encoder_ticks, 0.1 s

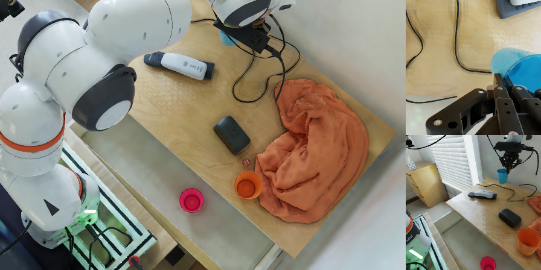R joints -2 24 -2 -103 10 124 -25, 638 -10 158, -3 13 -99, -25 96 13, 5. Camera 163 -351 1281, 17 17 -97, 72 -69 0
2030,2321,2027,880,2162,3462,1767,5

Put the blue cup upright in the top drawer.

2031,2317,2026,882,2161,3454,1767,0
